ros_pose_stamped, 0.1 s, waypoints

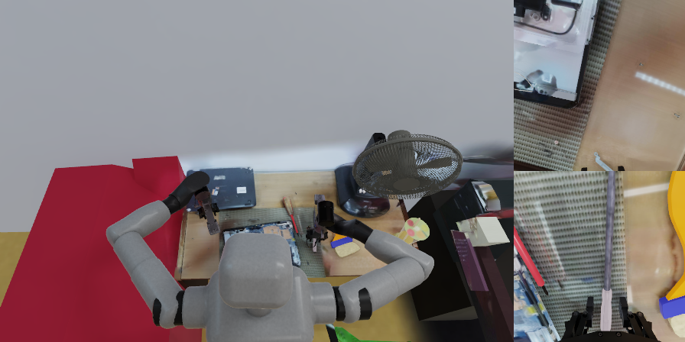R 325 -249 28, 0 0 -100, -11 -99 0, 32. L 448 214 38, 0 0 -100, -35 93 0, 38. Camera -131 5 1293, 54 -1 -84, -2 -100 -1
right_pose: {position: {x: 0.3255, y: -0.2494, z: 0.0280}, orientation: {x: -0.998, y: 0.055, z: 0.000, w: 0.000}}
right_gripper: {position: 0.0315}
left_pose: {position: {x: 0.4482, y: 0.2140, z: 0.0382}, orientation: {x: -0.180, y: 0.984, z: -0.001, w: 0.000}}
left_gripper: {position: 0.0385}

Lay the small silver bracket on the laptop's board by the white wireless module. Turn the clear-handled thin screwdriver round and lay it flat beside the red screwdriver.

right_pose: {position: {x: 0.3255, y: -0.2514, z: 0.0200}, orientation: {x: -0.999, y: 0.054, z: -0.003, w: 0.003}}
right_gripper: {position: 0.0311}
left_pose: {position: {x: 0.4461, y: 0.2121, z: 0.0282}, orientation: {x: -0.177, y: 0.984, z: 0.001, w: 0.000}}
left_gripper: {position: 0.0371}
